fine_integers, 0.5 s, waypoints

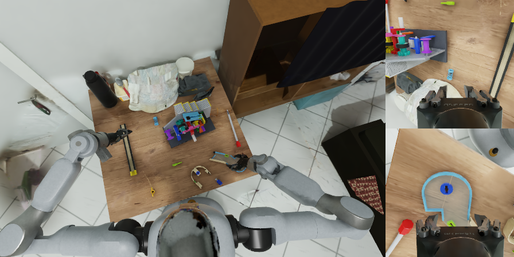R 329 -257 20, 30 41 -86, -69 72 10, 76. L 461 287 255, 43 -33 -84, -31 82 -48, 36. Camera 78 -21 1264, 36 -2 -93, -8 -100 -1
32877,-25737,1980,-9532,24873,3939,7566,46134,28749,25452,-5923,26427,-6170,3598

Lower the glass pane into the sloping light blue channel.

32977,-25730,1749,-9544,24867,3924,1933,46135,28751,25447,-5921,26431,-6167,3652
